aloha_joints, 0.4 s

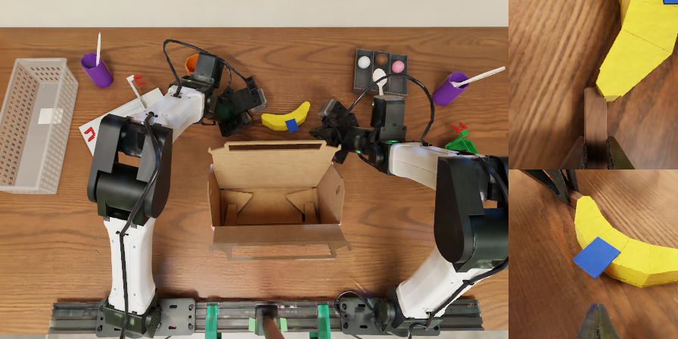R joints 3 111 51 10 -46 -40, 409 -118 53, 42 73 -54, 86 -51 -2, 0. L joints -16 132 91 -27 32 52, 461 42 17, 17 -59 -79, -95 -30 2, 12. Camera 61 33 788, 33 -1 -94, 0 -100 1
[-0.271, 2.296, 1.590, -0.473, 0.561, 0.900, 0.13, 0.048, 1.935, 0.898, 0.167, -0.800, -0.698, 0.00]

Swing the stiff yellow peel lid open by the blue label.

[-0.261, 2.301, 1.587, -0.457, 0.589, 0.909, 0.00, 0.048, 1.935, 0.898, 0.167, -0.800, -0.698, 0.00]
